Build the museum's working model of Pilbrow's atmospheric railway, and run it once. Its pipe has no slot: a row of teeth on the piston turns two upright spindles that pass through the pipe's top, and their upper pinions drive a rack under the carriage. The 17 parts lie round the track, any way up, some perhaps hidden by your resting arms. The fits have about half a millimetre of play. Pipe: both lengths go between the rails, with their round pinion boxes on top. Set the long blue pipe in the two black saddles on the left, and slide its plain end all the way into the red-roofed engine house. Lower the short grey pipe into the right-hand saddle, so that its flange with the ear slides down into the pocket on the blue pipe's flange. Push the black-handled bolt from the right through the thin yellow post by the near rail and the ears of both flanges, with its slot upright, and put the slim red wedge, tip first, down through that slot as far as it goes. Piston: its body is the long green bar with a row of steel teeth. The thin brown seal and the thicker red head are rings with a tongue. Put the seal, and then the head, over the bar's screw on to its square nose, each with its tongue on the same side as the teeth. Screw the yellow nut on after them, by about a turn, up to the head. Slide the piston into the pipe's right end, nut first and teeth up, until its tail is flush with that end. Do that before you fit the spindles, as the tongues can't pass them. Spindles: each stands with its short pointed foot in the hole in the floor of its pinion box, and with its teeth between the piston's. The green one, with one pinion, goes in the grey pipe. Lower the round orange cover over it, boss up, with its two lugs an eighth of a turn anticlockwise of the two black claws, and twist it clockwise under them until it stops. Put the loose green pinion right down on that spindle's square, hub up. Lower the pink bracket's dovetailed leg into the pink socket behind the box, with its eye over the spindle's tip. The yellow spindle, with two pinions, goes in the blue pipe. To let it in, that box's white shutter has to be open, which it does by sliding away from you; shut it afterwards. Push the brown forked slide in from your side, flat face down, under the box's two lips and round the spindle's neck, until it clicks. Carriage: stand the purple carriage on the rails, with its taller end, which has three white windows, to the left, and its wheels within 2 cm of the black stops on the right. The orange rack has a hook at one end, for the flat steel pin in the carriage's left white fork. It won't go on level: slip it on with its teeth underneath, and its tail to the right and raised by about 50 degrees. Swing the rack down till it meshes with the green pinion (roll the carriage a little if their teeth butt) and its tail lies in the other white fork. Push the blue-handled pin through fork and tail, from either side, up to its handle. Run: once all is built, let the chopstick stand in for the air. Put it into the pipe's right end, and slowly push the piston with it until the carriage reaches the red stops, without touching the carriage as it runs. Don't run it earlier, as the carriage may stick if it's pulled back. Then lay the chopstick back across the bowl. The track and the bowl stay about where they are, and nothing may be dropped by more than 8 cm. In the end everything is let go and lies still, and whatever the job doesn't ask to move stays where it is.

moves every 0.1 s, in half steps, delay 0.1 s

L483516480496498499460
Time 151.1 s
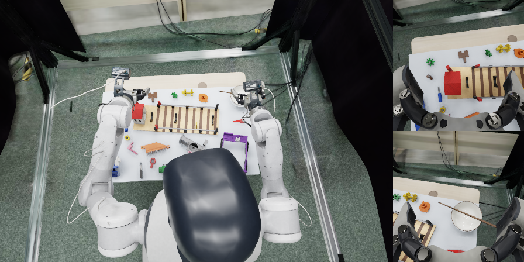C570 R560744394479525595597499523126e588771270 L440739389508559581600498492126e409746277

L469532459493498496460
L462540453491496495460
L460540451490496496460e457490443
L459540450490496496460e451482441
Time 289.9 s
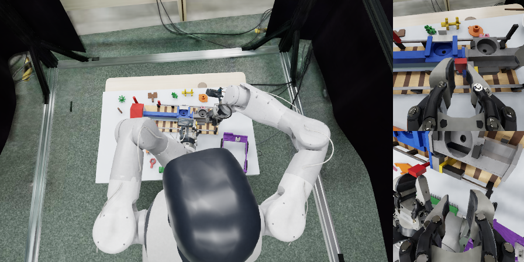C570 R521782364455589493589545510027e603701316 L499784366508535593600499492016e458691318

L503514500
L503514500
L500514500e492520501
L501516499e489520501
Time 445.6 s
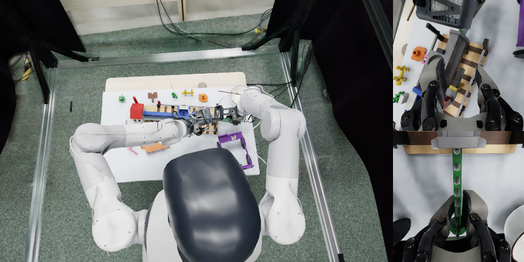C570 R550803374475597501506500600008e572682321 L518783364565563542533527410043e418696312

R483500501
R483500501
R480500501
R483500501
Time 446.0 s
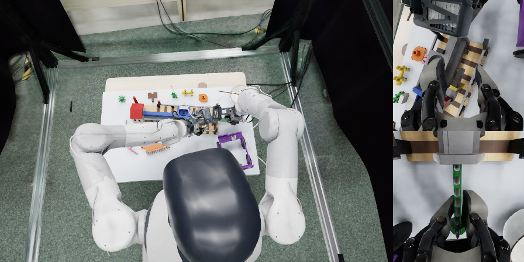C570 R547803374475597501506500600008e571682321 L518783364565563542533527410043e418696312

R483500501
R483500501
R483498501
R483498501
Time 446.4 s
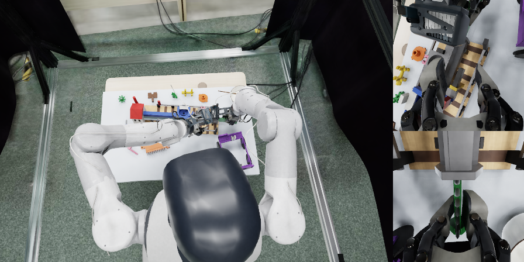C570 R545803374475597501506500600008e569682321 L518783364565563542533527410043e418696312

R482500503
R483500501
R483500501
R482500500
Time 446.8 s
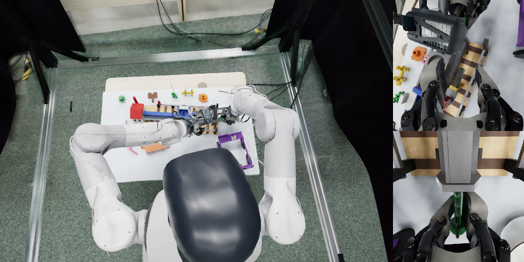C570 R542803374475597501506500600008e568683321 L518783364565563542533527410043e418696312

R486500501
R492500501
R494500500
R494498500
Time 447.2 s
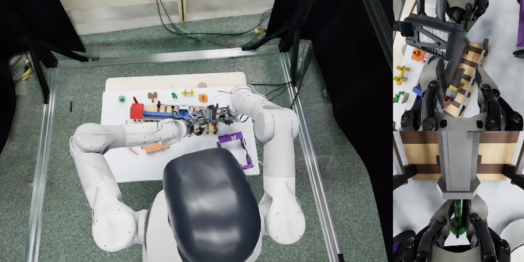C570 R541803374475597501506500600008e567683321 L518783364565563543533527410043e418696312

R496498499
R496500499
R496500499
R496500499
R496500499
R496500499
R497500500
hold
hold
hold
hold
R494498500
R494498500
R497498500
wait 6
R494498500
R492500501
R489500501
R492500501
R494500500 L504498498
R496500499 L504498498
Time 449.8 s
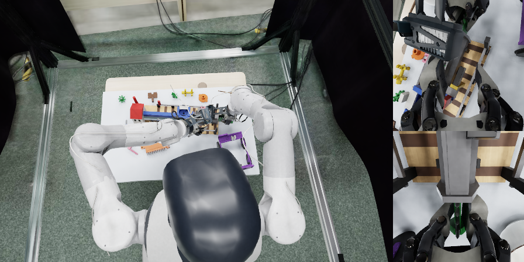C570 R540803375475597501506500600008e567683322 L517784364565563543534527410044e418696312

R494500500 L504498498
R494500500 L504498498
R494500500 L504498498
R496500499 L505498497
R496500499 L505498497
R496500499 L505498497
R494500500 L505498497
R493500499 L505498497
R493500499 L505498497
R494500498 L505498497
R496500499 L505498497
R496498499 L505496497
R496498499 L505496497
R496498499 L505498497
R496498499 L505498497
R494498500 L505496497
R494500500 L505496497
R494500500 L505498497
R494500500 L505498497
R494502500 L505496497
R494502500 L505496497
R493502499 L505496497
R494502498 L507496498
R494502498 L507496498
R496500496 L505496497
R496500496 L505496497
R497500495 L507496498
R496500496 L507496498
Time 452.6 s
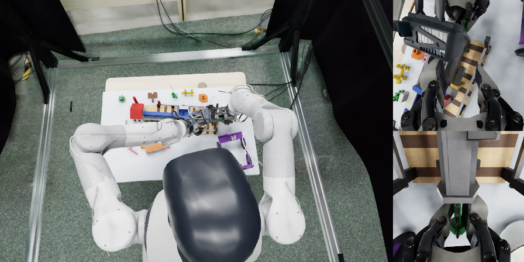C570 R540803374475597501506500600008e567683321 L517784364565563543534527410044e418696312

R496498496 L507496498
R496498496 L507496498
R494498498 L507496498
R493498499 L505496497
R494498500 L505496497
R494498500 L507496498
R493498502 L505496497
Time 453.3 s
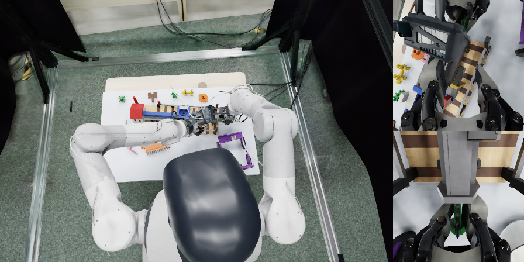C570 R540803374475597501506500600008e567683321 L517784364565563543534527410044e418696312

R493498502 L505496497
R492500503 L505496497
R493500505 L505496497
R495500503 L505496497
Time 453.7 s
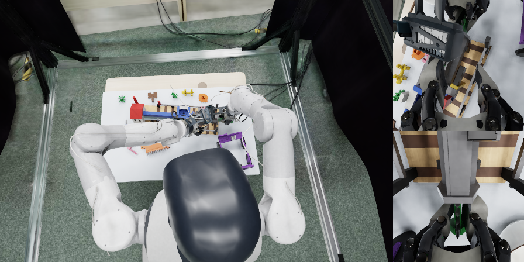C570 R540803374475597501506501600008e566683321 L517784364564563543534527410044e418696312

R495502503 L505496497
R497502503 L505496497
R499502501 L505496497
R500504500 L505496497
L505496497
L505496497
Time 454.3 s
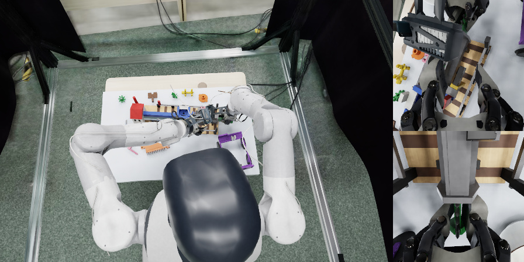C570 R540803375475597501506501600008e567683322 L517784364565563543534527410044e418696312

R501502499 L505498497
L504498498
R501502496 L504496498
R501502496 L504496498
R501500496 L506496500
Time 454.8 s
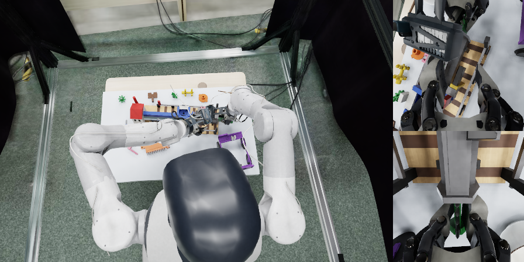C570 R540803374475597501506500600008e567683322 L517784364565563543534527410044e418696312

L506496500
R500498497 L506496500
L504496501
R499498499 L503498500
L503498500
R497498500 L503498500
R497498500 L503498500
R496498502 L503498500
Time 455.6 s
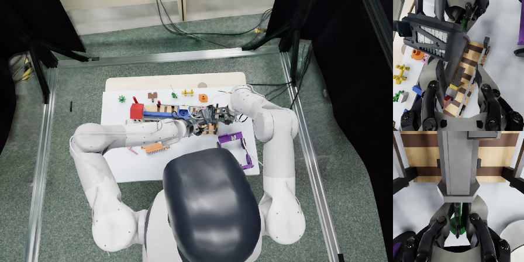C570 R540803374475597501506500600008e567683321 L517784364565563543533527410044e418696312

R495498503 L503498500
R493498505 L503498500
R493500505 L504498498
R495500503 L504498498
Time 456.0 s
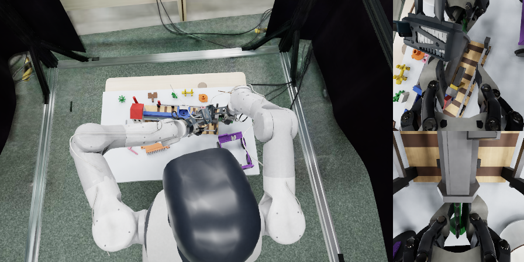C570 R540803374475597501506501600008e567683322 L517783364565563543534527410044e418696312

R495502503 L505498497
R495502503 L505498497
R496502502 L505498497
R497502500 L505498497
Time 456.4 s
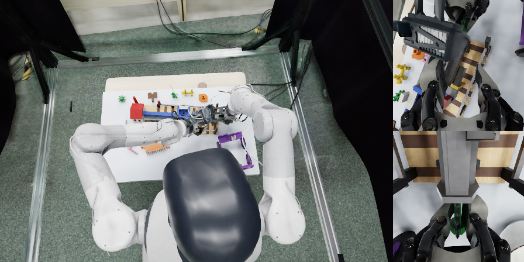C570 R540803375475597501506501600008e567683322 L517784364565563543534527410044e418696312

R499504501 L505498497
R500504500 L505498497
R501504499 L505498497
R501504499 L505498497
R503502497 L505496497
R503502497 L504496498
R501500496 L504496498
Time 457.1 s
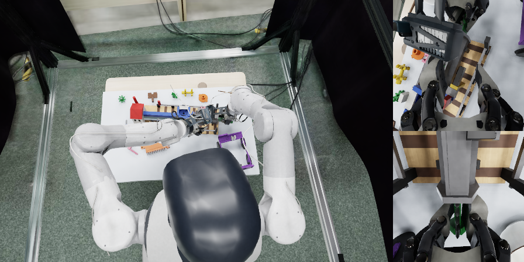C570 R540803375474597501506500600008e567683322 L517784364565563543534527410044e418697312

R501500496 L504496498
L504496498
R500500497 L503496500
R500498497 L503496500
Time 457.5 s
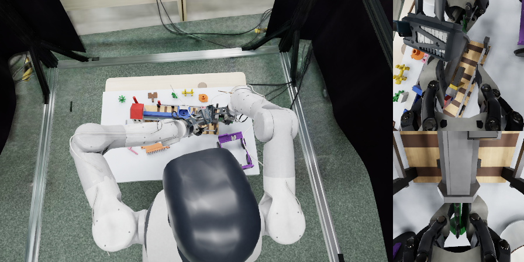C570 R540803374475597501506500600008e567683321 L517784364565563543534527410044e418697312

R499498499 L503496500
R496498499 L503498500
R492498501 L503498500
R493498502 L503498500
R492498503 L503498500
R493500502 L504498498
R495500503 L504498498
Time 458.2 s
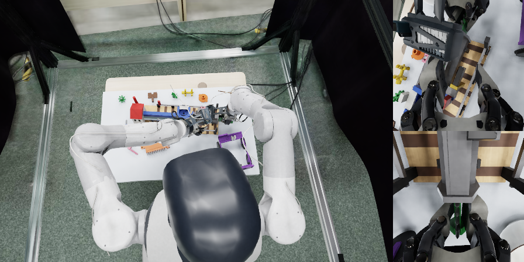C570 R540803374475597501506501600008e567683321 L517784364565563543534527410044e418697312

R495500503 L504498498
R495500503 L504498498
R495502503 L505498497
R496502502 L505498497
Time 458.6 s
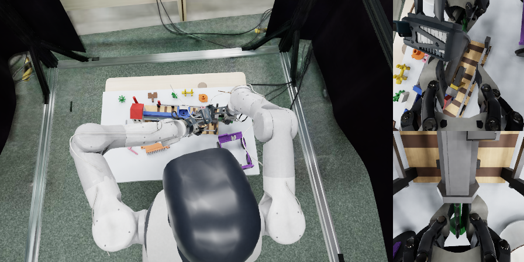C570 R540803375475597501506501600008e567683322 L517784364565563543534527410044e418697312

R497504503 L505498497
R499504501 L505498497
R500504500 L505496497
R501504499 L505496497
R503504497 L505498497
R503502497 L504496498
R503502497 L504496498
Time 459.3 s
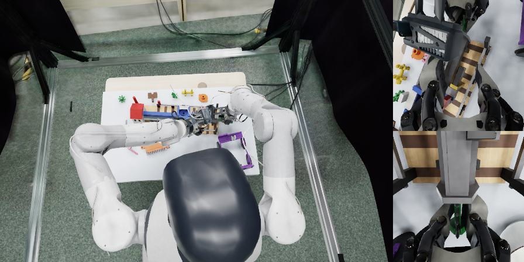C570 R540803375474597501506500600008e567683322 L517784364565563543534527410044e418697312

R503500497 L504496498
R501500496 L504496498
L504496501
R500498497 L504496501
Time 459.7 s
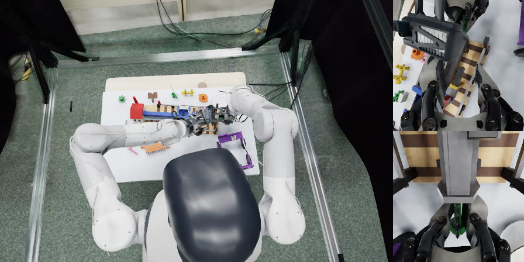C570 R540803374474597501506500600008e567683321 L517784364565563543533527410044e418697312

L503496500
R497498497 L503498500
R493498499 L503498500
R492498501 L503498500
R490498502 L503498500
R492498501 L503498500
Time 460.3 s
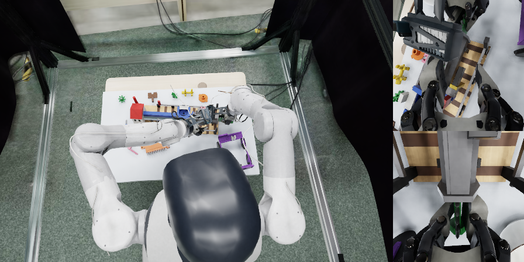C570 R540803374475597501506500600008e567683321 L517784364565563543534527410044e418697312

R493498502 L504498498
R493500502 L504498498
R495500503 L504498498
R495500503 L504498498
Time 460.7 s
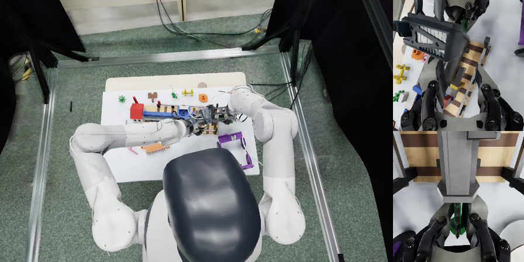C570 R540803374475597501506501600008e567683321 L517784364565563543534527410044e418697312

R495502503 L504498498
R495502503 L504498498
R496502502 L505498497
R499502501 L505498497
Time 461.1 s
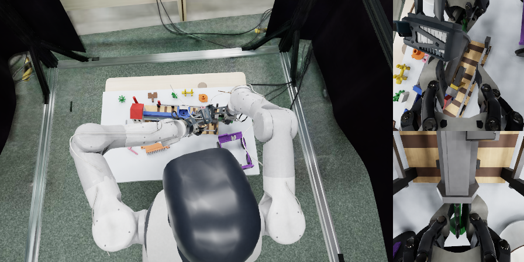C570 R540803375475597501506501600008e567683322 L517784364565563543534527410044e418697312

R499504501 L505498497
R499504499 L505498497
L505496497
R500504497 L505496497
R503502497 L504496498
R503502497 L504496498
R503500497 L504496498
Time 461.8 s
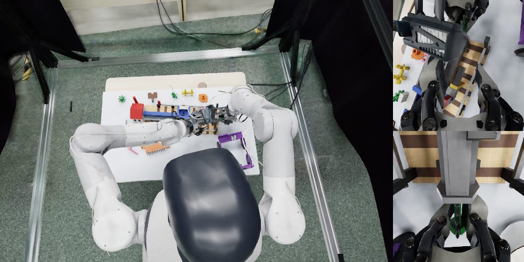C570 R540803374474597501506500600008e567683322 L517784364565563543534527410044e418697312

R501500496 L506496500
L504496501
R500498497 L503496500
L503496500
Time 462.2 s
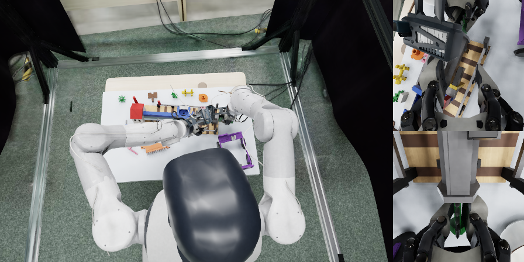C570 R540803374475597501506500600008e567683321 L517784364565563543533527410044e418697312

R499498499 L503496500
R496498499 L503498500
R494498500 L503498500
R496498502 L503498500
R495498503 L503498500
R495498503 L503498500
R495500503 L503498500
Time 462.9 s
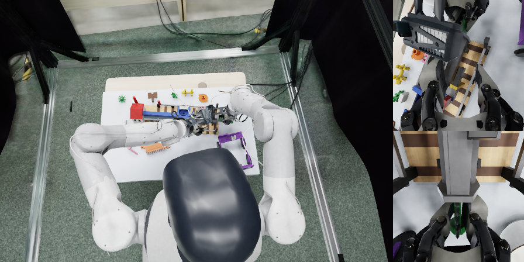C570 R540803374475597501506501600008e567683321 L517784364565563543534527410044e418697312

R493500505 L503498500
R495500503 L504498498
R495502503 L504498498
R495502503 L504498498
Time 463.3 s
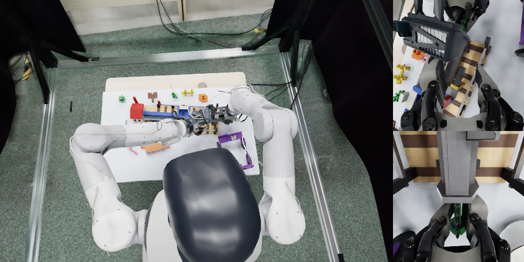C570 R540803375475597501506501600008e567683322 L517784364565563543534527410044e418697312

R496502502 L505498497
R497504500 L505496497
L505496497
R499504499 L505498497
R500504497 L505498497
R503504497 L505496497
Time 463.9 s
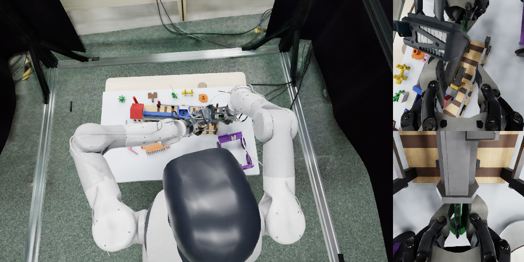C570 R540803375475597501506501600008e567683322 L517784364565563543534527410044e418697312

R503502497 L504496498
R504502496 L504496498
R501500496 L504496498
R501500496 L504496498
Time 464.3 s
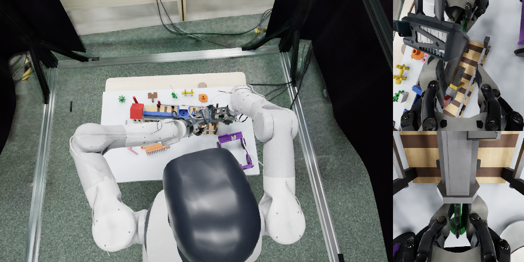C570 R540803374474597501506500600008e567683322 L517784364565563543534527410044e418697312

R500498497 L504496501
L504496501
R496498499 L503496500
R494498498 L503498500
R493498499 L503498500
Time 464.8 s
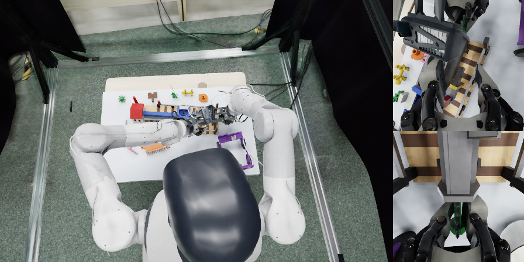C570 R540803374475597501506500600008e567683321 L517784364565563543533527410044e418697312

R494498500 L503496500
R494498500 L503496500
R495498503 L503498500
R495498503 L503498500
R495500503 L503498500
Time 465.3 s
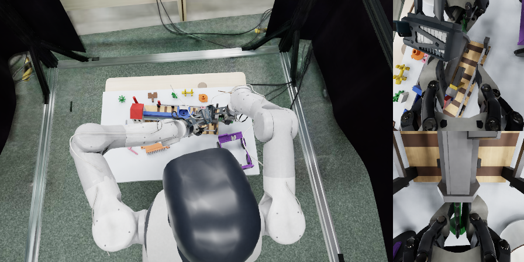C570 R540803374475597501506501600008e567683321 L517784364565563543534527410044e418697312

R495500503 L503498500
R495500503 L504498498
R500500500 L504498498
L504498498
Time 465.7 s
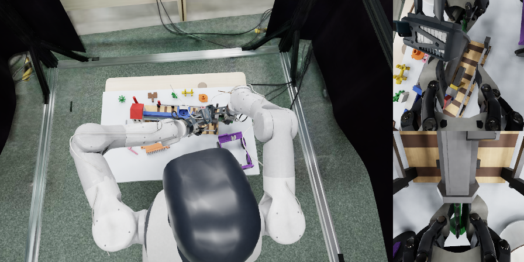C570 R540803374475597501506501600008e567683322 L517784364565563543534527410044e418697312

R501500501 L504498498
R503500500 L504496498
L504498498
L504498498
L504498498
L504498498
L504498498
L504498498
L504498498
L504498498
L504498498
L504498498
L504498498
L504498498
L504498498
L504498498
L504498498
L504498498
L504498498
L504498498
L504498498
L504498498
L504498498
R504500501500500500524 L504498498
R504500501500500500524 L504498498
R503500500500500500518 L503498500
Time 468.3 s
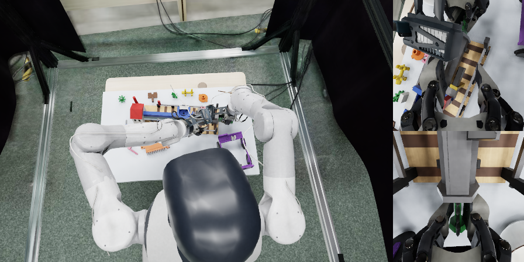C570 R540803374474597501506501600020e567683322 L517783364565563543534527410044e418697312

hold
hold
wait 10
R504476501
R504452501
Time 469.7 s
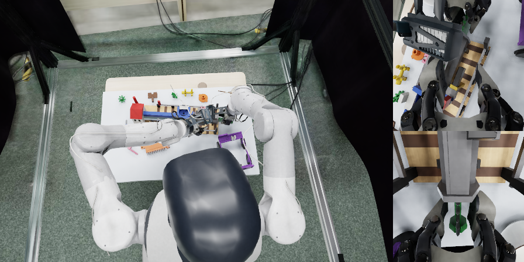C570 R540802374474597501506501600031e567682321 L518783364565563543533527410044e418697312

R506448502500514503500
R509456502498526506500 L495504503
R520468499496532507500 L495502503
R526474501495534509500 L496502502
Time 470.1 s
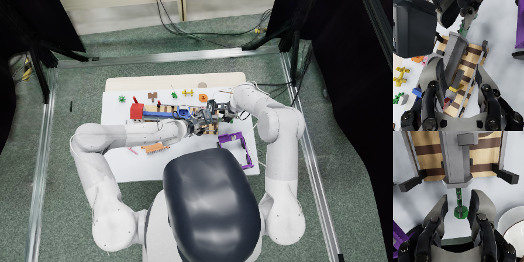C570 R539793374470595503518503598031e569676319 L519783364566562542533527409044e418697312

R523488499496520504500 L496502502
R516498500 L496504502
R511502499 L496502502
R511502499 L496502502
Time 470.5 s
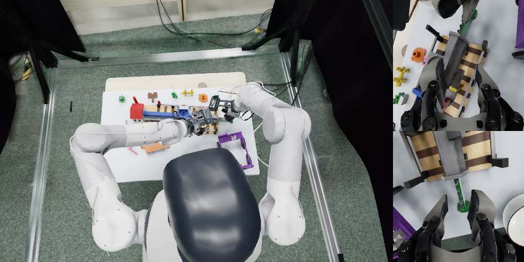C570 R541790374467594504529506596031e571673318 L518783364566563542533527409044e418696312

R511502499 L496502502
R510502501 L496502502
R510502501 L496504502
R510502501 L496502502
R510502501 L496502502
R510502501 L496502502
R510502501
R508502499
R506502500
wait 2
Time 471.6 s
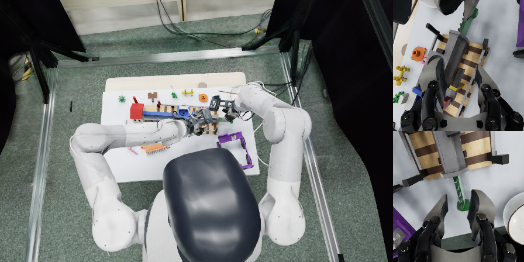C570 R542791374467594505529505596031e572673318 L518783364565563542533527409044e418696312

R508492499499514504469
R517482499495530509469
R523478499492534512482
R523478499494532513500
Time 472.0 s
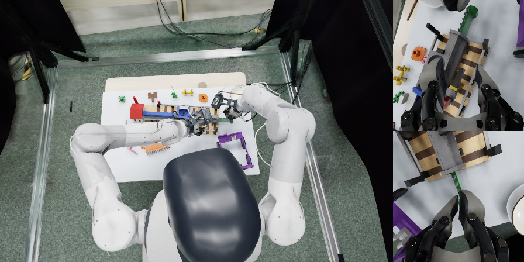C570 R544788374464593507542509590000e575671317 L518783364565563542533527410044e418696312

R524484497491532513500
R525488496491534513500
R528498496491532513500
R528506496490532515500
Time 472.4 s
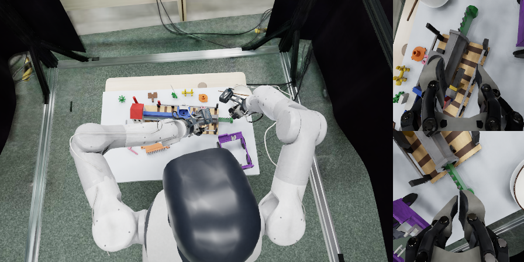C570 R548785374456589511561520577000e581670315 L518783364565563542533527410044e418696312

R525514496490532515500
R524522494487532515500
R519524493487530515500e541526502
R518526497488530516500
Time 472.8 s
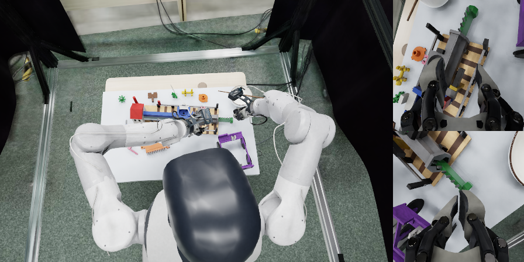C570 R553788373450585515574533559000e588672314 L518783364565563542533527410044e418696312

R513524498487530518500
R515526498485530516500
R514526499485530516500
R511526499485528516500
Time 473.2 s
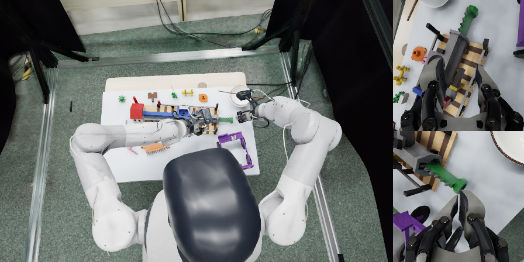C570 R556793373443580519580547537000e595678314 L518783364565563542533527410044e418696312

R508526499487528518500
R507526501488526516500
R505520497491516510500
R499514499496506504500
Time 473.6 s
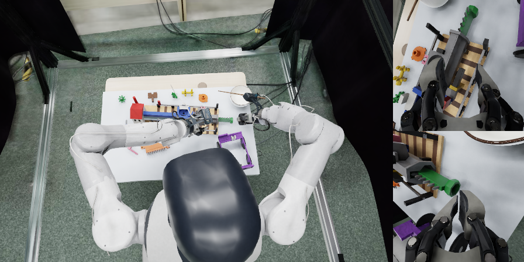C570 R558798373438575523579559517000e600684314 L518783364565563542533527410044e418696312

R496512502
R493514502
R493514502
R493514502499500501500
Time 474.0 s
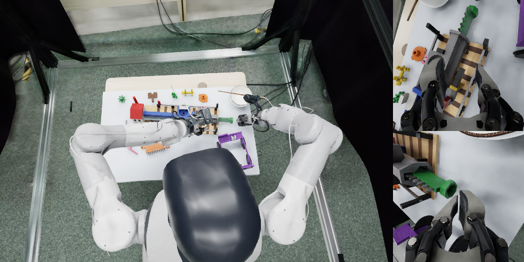C570 R557800373438575524578560515000e601687315 L518783364565563542533527410044e418696312

R493510502
R494504500
hold
hold
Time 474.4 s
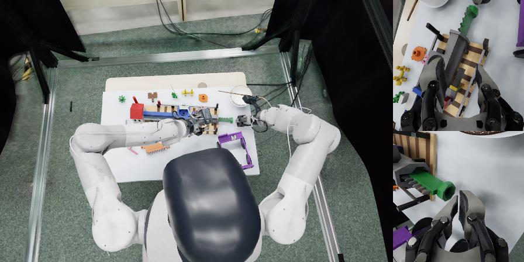C570 R557802373438575523578561515000e600688316 L518783364565563542533527410044e418696312

hold
R493500502
R490500502
R490500502
R492500501
R487500499
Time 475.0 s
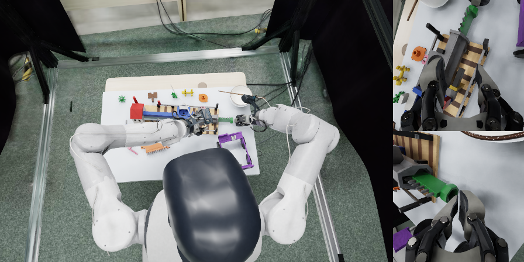C570 R555802373437574523578561515000e599688316 L518783364565563542533527410044e418696312

R486500498
R487500499
R487500499
R484500500
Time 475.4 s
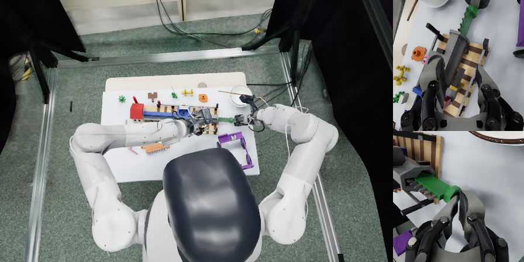C570 R553802373438574523578561515000e598688316 L518783364565563542533527410044e418696312

R486502498
R486502498
R486502498
R486500498
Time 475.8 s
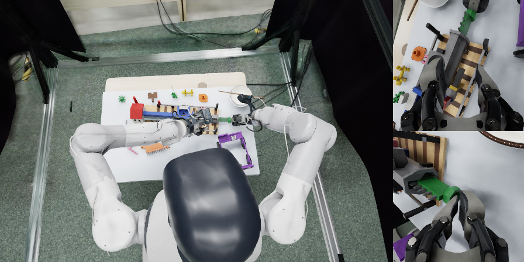C570 R550802374437574524578561515000e597688317 L518783364565563542533527410044e418696312

R486500498
R486500498
R486500498
R486502498
